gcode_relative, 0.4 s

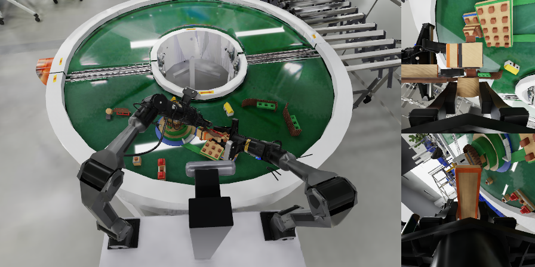R 304 -66 209, 56 79 -24, -53 12 -84, 31. L 326 -18 260, 17 -72 -68, 75 54 -38, 29. Camera -181 28 920, 57 -4 -82, -5 -100 1

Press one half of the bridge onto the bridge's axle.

T1 G91 G1 X-0.7 Y0.6 Z1.8 A0.3 B-0.1 C0.2 S0.0
T2 G91 G1 X1.5 Y7.5 Z-0.6 A0.0 B0.0 C0.0 S0.0
